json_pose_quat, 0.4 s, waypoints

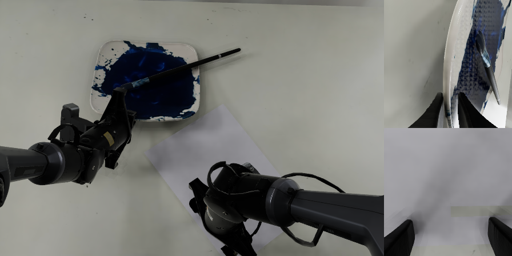R 171 -34 14, 0 3 -100, -81 -59 -2, 71. L 392 149 45, 74 -23 -63, 60 -18 78, 12. Camera 1 13 723, 48 1 -88, 1 -100 0
{"right": {"position": [0.171, -0.034, 0.014], "rotation": [0.012, -0.892, 0.451, 0.004], "gripper": 0.071}, "left": {"position": [0.392, 0.149, 0.045], "rotation": [0.347, 0.725, 0.538, 0.253], "gripper": 0.012}}

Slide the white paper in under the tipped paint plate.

{"right": {"position": [0.172, -0.036, 0.011], "rotation": [0.010, -0.892, 0.451, 0.004], "gripper": 0.070}, "left": {"position": [0.391, 0.150, 0.049], "rotation": [0.342, 0.728, 0.538, 0.253], "gripper": 0.003}}
